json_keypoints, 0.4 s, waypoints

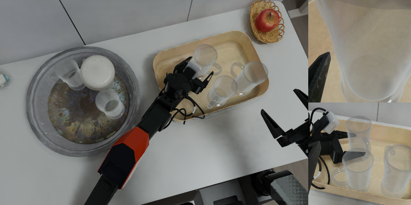R 219 -293 287, 96 24 -14, 24 -97 0, 92. L 437 -209 61, 55 -78 -28, -81 -58 2, 84. Camera 166 31 839, 24 -7 -97, -27 -96 0
{"right": {"points": [103.2, -321.9, 303.9, 204.9, -238.9, 287.0, 232.1, -347.2, 287.5]}, "left": {"points": [370.3, -114.7, 94.0, 394.6, -239.1, 61.8, 479.0, -178.6, 59.4]}}

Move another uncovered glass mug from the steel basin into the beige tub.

{"right": {"points": [103.2, -321.9, 303.8, 204.8, -238.9, 286.9, 232.0, -347.1, 287.4]}, "left": {"points": [345.9, -77.9, 126.0, 370.9, -202.4, 94.5, 455.7, -141.6, 94.2]}}
